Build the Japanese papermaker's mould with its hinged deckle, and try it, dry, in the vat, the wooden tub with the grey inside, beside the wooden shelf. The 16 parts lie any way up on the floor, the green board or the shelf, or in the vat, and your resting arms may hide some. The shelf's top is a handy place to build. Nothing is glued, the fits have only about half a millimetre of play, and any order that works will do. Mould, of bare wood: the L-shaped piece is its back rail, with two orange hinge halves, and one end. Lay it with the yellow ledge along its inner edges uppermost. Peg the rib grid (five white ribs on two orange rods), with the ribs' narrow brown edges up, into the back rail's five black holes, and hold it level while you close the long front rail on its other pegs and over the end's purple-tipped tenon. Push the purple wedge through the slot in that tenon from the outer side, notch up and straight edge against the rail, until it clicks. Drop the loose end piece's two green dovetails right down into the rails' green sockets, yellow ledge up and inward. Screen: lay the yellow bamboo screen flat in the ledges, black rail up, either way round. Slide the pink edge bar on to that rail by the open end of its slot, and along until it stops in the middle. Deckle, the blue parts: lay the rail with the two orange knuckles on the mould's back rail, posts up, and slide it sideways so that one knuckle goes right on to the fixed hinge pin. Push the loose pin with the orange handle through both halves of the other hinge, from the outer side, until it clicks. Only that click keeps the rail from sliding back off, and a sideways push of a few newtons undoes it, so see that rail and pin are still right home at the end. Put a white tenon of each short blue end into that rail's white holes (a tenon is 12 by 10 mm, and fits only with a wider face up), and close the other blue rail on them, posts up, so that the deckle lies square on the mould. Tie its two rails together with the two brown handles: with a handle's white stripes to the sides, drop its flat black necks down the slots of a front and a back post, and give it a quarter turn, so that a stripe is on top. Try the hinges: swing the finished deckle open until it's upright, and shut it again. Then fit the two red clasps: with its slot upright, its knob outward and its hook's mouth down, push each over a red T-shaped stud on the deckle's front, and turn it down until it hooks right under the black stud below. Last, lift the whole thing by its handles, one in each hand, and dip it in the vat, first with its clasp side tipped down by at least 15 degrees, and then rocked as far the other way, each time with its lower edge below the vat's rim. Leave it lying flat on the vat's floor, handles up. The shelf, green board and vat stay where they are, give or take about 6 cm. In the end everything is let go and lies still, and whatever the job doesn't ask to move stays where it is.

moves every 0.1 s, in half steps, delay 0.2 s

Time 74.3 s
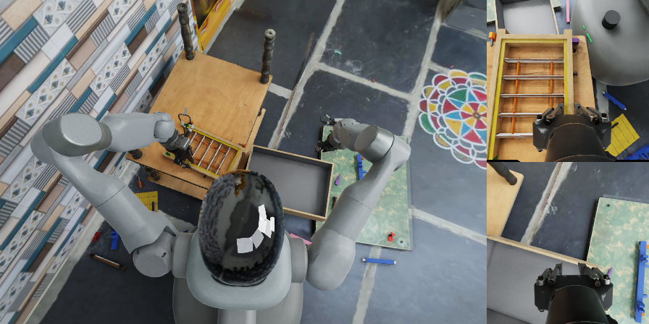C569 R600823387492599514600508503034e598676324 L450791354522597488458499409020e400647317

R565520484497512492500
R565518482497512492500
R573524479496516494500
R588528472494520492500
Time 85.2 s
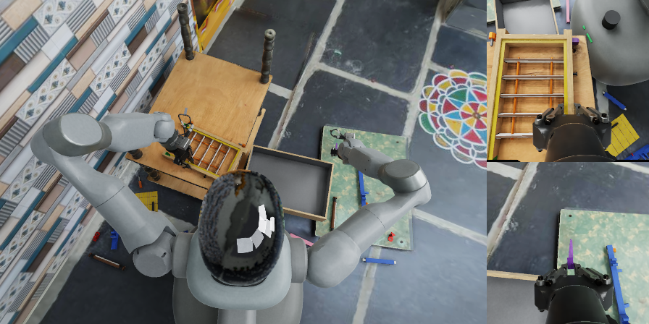C569 R621835389511594534599492490013e623696305 L450791354522597488458499409020e400647317

R452478501498490502490
R444472498498488502490
R432464502498486500490
R452476499498490500490
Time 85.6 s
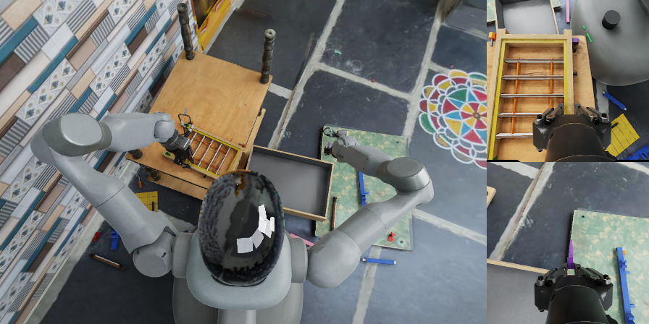C569 R610830390507594534600493498013e622692306 L450791354522597488458499409020e400647317

R450474501500490502490
R444470496498488500490
R434464496498486500490
R452474499500490502490
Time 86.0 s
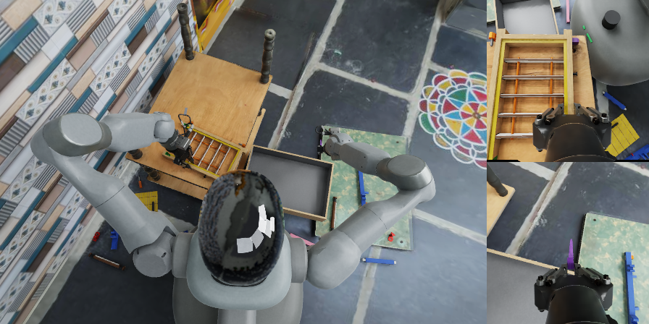C569 R600825389504595532600494506013e622688306 L450791354522597488458499409020e400647317

R454474495500490502490
R445468491500486500490
R433462494500484500490
R452474497500490500490e481470513
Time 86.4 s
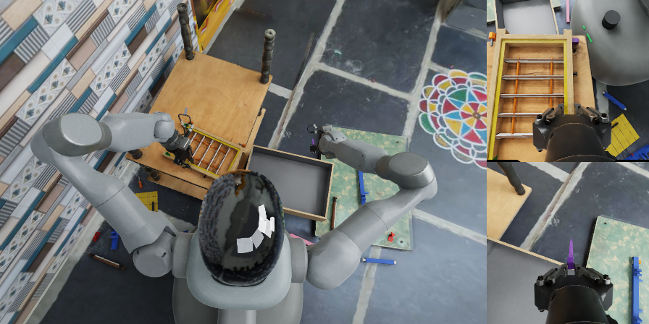C569 R589819388501595532599494514013e620684307 L450791354522597488458499409020e400647317

R454474495500490500490e479468513
R447470489498486500490
R435464488498486502490
R456474495500490500490
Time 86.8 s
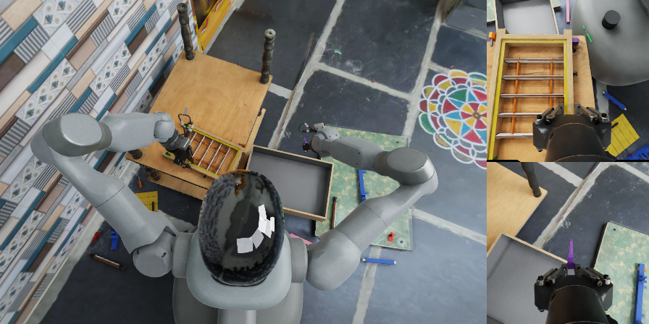C569 R579813387498595531597495522013e617679309 L450791354522597488458499409020e400647317

R454474495500490500490e477468512
R445468491500488500490e471460514
R435462490500484500490
R457476491500488500490
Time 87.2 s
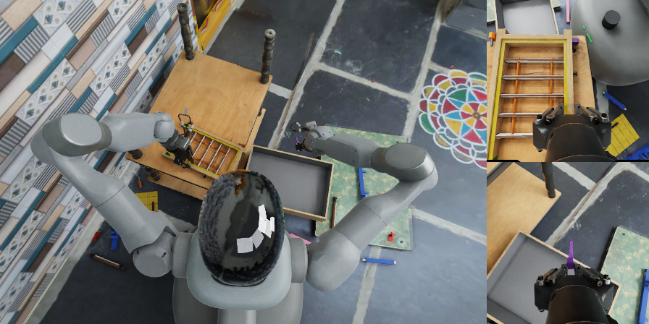C569 R568807386495595531596496529013e614674310 L450791354522597488458499409020e400647317

R455474491500490500490
R445466489500488500490e469462510
R433460488500484500490e461454513
R459476491500488498490
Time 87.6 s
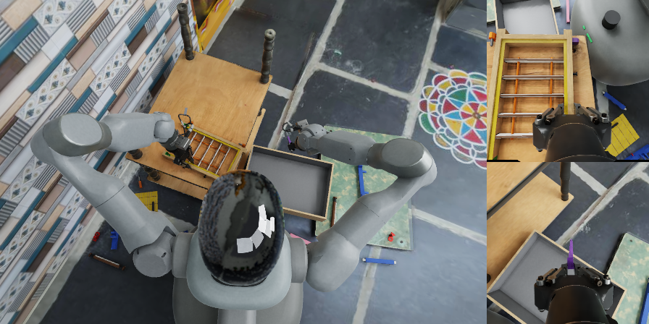C569 R560803384492595530593496536013e611670312 L450791354522597488458499409020e400647317

R459478487500488500490
R447468485500486500490
R435458484502484500490e458454505
R455472489502490500490e458456507
